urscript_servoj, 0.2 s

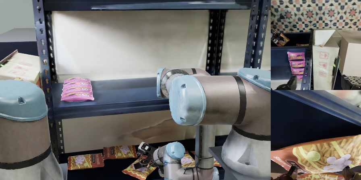R joints 80 11 87 -234 -64 -23, 636 -133 33, 72 32 -62, -41 91 -1, 88. L joints 71 -126 113 -102 -82 -15, 371 327 834, 45 0 -89, 2 100 1, 87. Camera -526 140 820, 93 -19 -31, -20 -98 0
servoj([1.3903, 0.1987, 1.5188, -4.0871, -1.1112, -0.4045]) # right
rq_move(0) # right
servoj([1.2460, -2.2033, 1.9730, -1.7779, -1.4291, -0.2583]) # left
rq_move(2) # left

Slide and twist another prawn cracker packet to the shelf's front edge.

servoj([1.1833, 0.1147, 1.5428, -3.6024, -0.7285, -1.0091]) # right
rq_move(0) # left
